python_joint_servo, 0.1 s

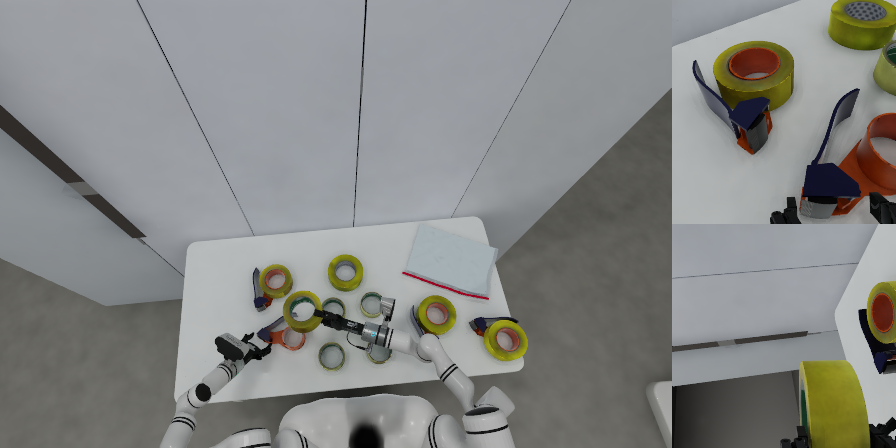R joints 9 114 -121 -83 -60 -35 169, 326 94 237, 38 92 -10, -12 -5 -99, 47. L joints 9 -73 122 88 -103 -23 63, 301 311 59, 54 -35 -77, -55 -84 0, 61. Camera 59 47 1397, 45 -2 -90, -8 -100 -2
right.servo_j([0.149, 1.996, -2.117, -1.455, -1.041, -0.609, 2.945])
right.gripper.move(0.047)
left.servo_j([0.165, -1.268, 2.135, 1.533, -1.791, -0.397, 1.102])
left.gripper.move(0.061)

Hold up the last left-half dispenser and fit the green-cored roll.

right.gripper.move(0.001)
left.servo_j([0.105, -1.322, 2.159, 1.462, -1.773, -0.386, 1.099])
left.gripper.move(0.062)
